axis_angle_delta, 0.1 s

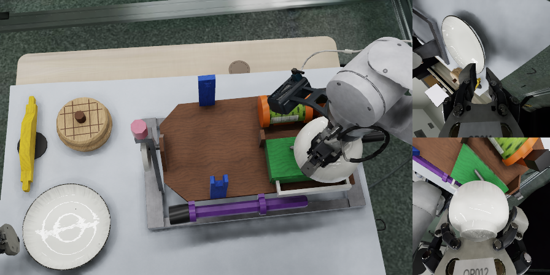R 405 -169 232, 0 1 -100, 66 -76 -1, 119. L 315 430 63, 20 -54 -82, -28 77 -57, 19. Camera 129 62 1014, 37 -3 -93, -7 -100 0

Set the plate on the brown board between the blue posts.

right position: 0.2 -0.2 0.0; rotation: -0.71 -0.58 -0.40 0.4; gripper: 7.8
left position: 0.0 0.0 0.0; rotation: 0.58 -0.10 -0.81 0.1; gripper: 2.0
